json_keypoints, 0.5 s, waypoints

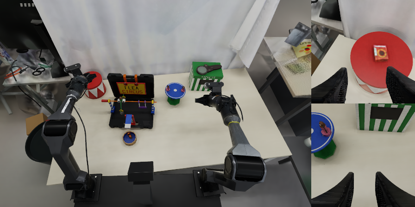R 368 -334 233, 64 -2 -77, -3 -100 0, 26. L 540 367 228, 67 34 -66, 45 -89 0, 49. Camera -112 -33 950, 54 -3 -84, -5 -100 0
{"right": {"points": [290.8, -330.9, 325.2, 368.3, -310.8, 232.9, 366.8, -356.8, 233.1]}, "left": {"points": [460.0, 326.1, 307.1, 555.7, 336.0, 227.5, 524.5, 397.5, 227.5]}}

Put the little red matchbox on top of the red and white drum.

{"right": {"points": [290.7, -330.9, 325.3, 368.2, -310.5, 233.0, 366.7, -357.2, 233.3]}, "left": {"points": [427.3, 337.4, 321.8, 521.0, 343.6, 239.3, 490.7, 406.7, 239.4]}}
